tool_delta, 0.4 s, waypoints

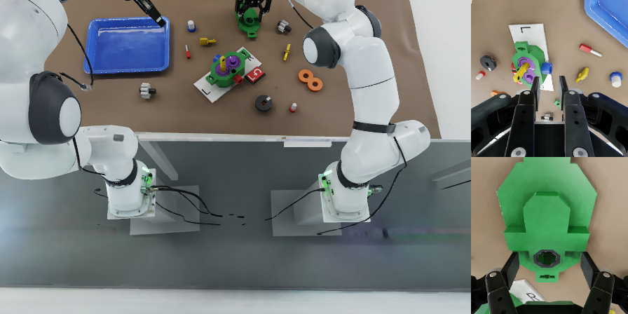R 73 974 912, -11 95 -30, 96 19 23, 78. L -231 740 693, 42 90 -5, -54 30 79, 25. Camera 1001, 1 95 31, 100 -1 0

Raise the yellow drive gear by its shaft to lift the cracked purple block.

R499497498502501500501 L500500500499500500499
